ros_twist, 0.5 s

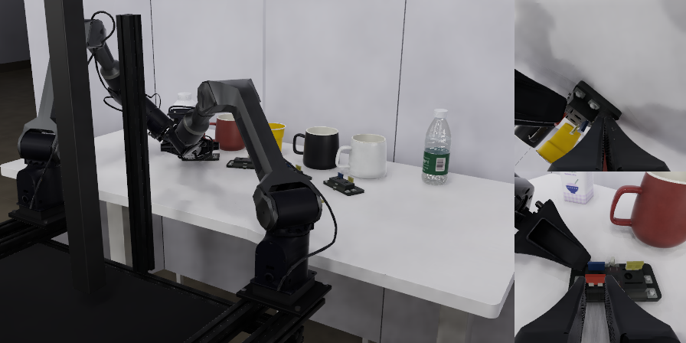R 384 216 33, 75 52 -40, 57 -82 0, 16. L 413 264 21, 30 -67 -68, 43 73 -53, 0. Camera -826 -796 500, 79 53 -32, 56 -83 0

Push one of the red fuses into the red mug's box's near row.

right_twist: {linear: {x: 0.001, y: 0.001, z: -0.010}, angular: {x: 0.01, y: -0.01, z: 0.00}}
right_gripper: {position: 0.000}
left_twist: {linear: {x: 0.003, y: -0.001, z: 0.003}, angular: {x: 0.00, y: -0.01, z: 0.00}}
left_gripper: {position: 0.000}
